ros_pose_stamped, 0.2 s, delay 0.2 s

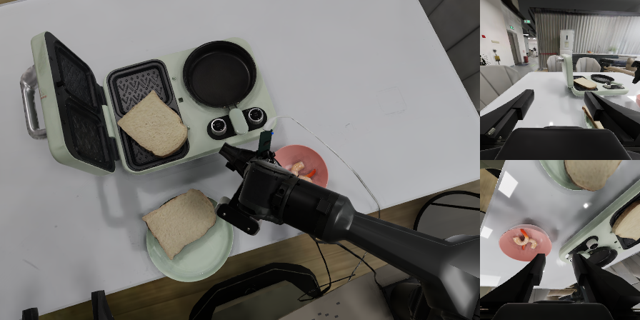R 323 -74 142, 37 -14 -92, 72 67 19, 43. L 183 287 187, 100 -4 -5, -4 -100 -2, 84. Camera 175 12 763, 26 -8 -96, -29 -96 1
right_pose: {position: {x: 0.3234, y: -0.0743, z: 0.1421}, orientation: {x: 0.407, y: 0.890, z: 0.012, w: 0.203}}
right_gripper: {position: 0.0431}
left_pose: {position: {x: 0.1827, y: 0.2871, z: 0.1865}, orientation: {x: 0.724, y: -0.021, z: 0.690, w: 0.008}}
left_gripper: {position: 0.0842}

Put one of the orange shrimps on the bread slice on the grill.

right_pose: {position: {x: 0.2927, y: -0.1137, z: 0.1106}, orientation: {x: 0.347, y: 0.935, z: -0.027, w: 0.061}}
right_gripper: {position: 0.0375}
left_pose: {position: {x: 0.1827, y: 0.2870, z: 0.1866}, orientation: {x: 0.724, y: -0.021, z: 0.690, w: 0.008}}
